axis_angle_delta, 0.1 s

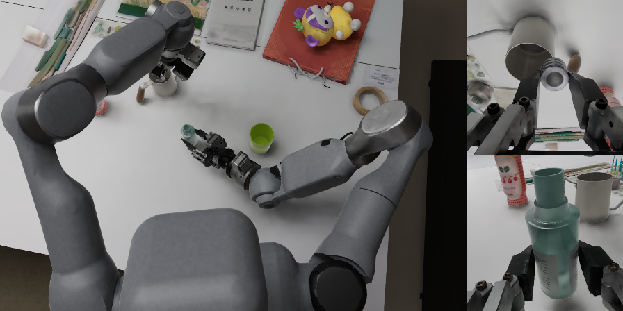R 449 66 83, 65 70 -28, 73 -68 1, 41. L 612 131 160, 16 25 -96, -84 54 0, 26. Camera 22 -45 1159, 31 -1 -95, -7 -100 -1

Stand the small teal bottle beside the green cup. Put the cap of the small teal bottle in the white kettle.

right position: -4.2 -6.3 0.0; rotation: -0.03 0.57 0.82 1.8; gripper: 0.0
left position: 2.9 0.0 -1.4; rotation: 0.26 -0.20 -0.94 7.1; gripper: 0.0
